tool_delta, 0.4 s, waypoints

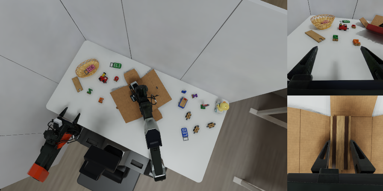R -58 1069 258, -33 76 56, 87 1 50, 41. L -464 1008 102, 41 13 90, 91 -8 -41, 92. Camera 1103, 0 98 20, 100 0 0

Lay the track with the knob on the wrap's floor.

R483504510501498504489
